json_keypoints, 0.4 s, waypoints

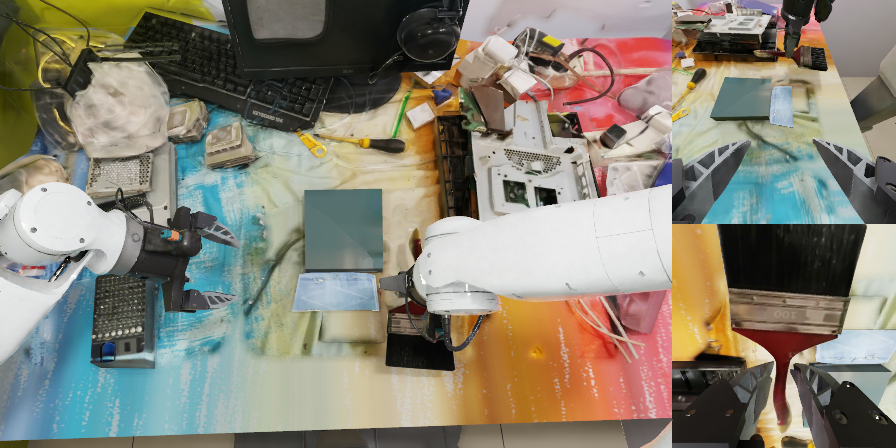R 301 -137 93, 14 -1 -99, 5 100 0, 26. L 317 166 167, 0 -64 -77, -100 1 -1, 78. Camera 129 10 804, 38 -1 -93, -3 -100 0
{"right": {"points": [284.1, -136.0, 211.4, 300.1, -160.1, 92.7, 302.4, -114.4, 92.5]}, "left": {"points": [316.8, 243.3, 259.1, 268.0, 166.6, 166.7, 366.2, 166.1, 167.5]}}

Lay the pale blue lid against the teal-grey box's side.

{"right": {"points": [271.3, -154.5, 161.2, 283.2, -164.8, 41.8, 284.5, -144.8, 41.9]}, "left": {"points": [316.6, 242.9, 259.1, 267.5, 166.2, 166.6, 366.3, 165.6, 167.4]}}
